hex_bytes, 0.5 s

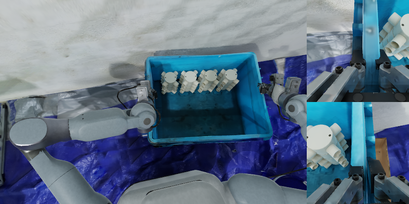R 525 902 364, -5 78 63, 100 4 3, 7. L -22 909 341, 5 76 65, 99 -12 7, 8. Camera 1364, 0 96 28, 100 0 0

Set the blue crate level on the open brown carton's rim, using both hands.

845AAF8097BC7FE81DFFF849AB38BA7D07F1833FFF
